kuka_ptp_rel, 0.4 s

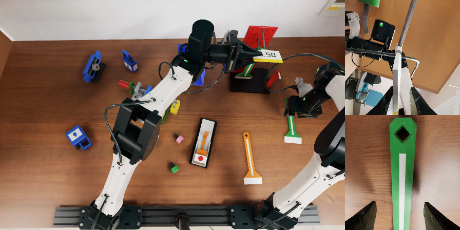R joints -27 124 91 -57 0 -21, 362 -431 29, 0 0 -100, -10 -100 0, 51. L joints -32 140 119 20 63 -107, 448 -210 278, -9 -100 0, 29 -2 96, 16. Camera 56 36 790, 37 1 -93, -1 -100 -1

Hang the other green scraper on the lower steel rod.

R: PTP_REL {A1 -0.02, A2 0.84, A3 -1.35, A4 2.27, A5 0.01, A6 -0.02}
R: GRIP(50.1)
L: GRIP(15.2)
